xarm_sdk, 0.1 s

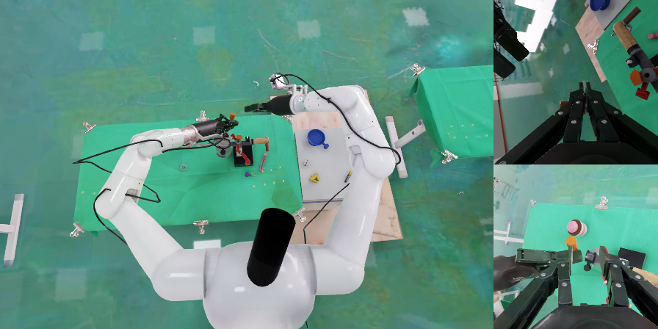R 590 -6 457, 33 64 -70, 25 -77 -59, 36. L 568 60 382, 46 -66 -59, -54 32 -78, 3. Camera 55 30 1415, 30 -1 -95, -3 -100 0
right.set_servo_cartesian([589.6, -6.0, 456.5, -139.8, -24.3, -1.3])
right.set_gripper_position(317)
left.set_servo_cartesian([567.6, 59.5, 382.4, -127.5, -12.2, -136.0])
left.set_gripper_position(30)

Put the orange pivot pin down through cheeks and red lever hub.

right.set_servo_cartesian([589.6, -6.1, 456.7, -139.9, -24.2, -1.3])
right.set_gripper_position(319)
left.set_servo_cartesian([567.7, 38.5, 395.3, -126.4, -8.8, -140.6])
left.set_gripper_position(0)
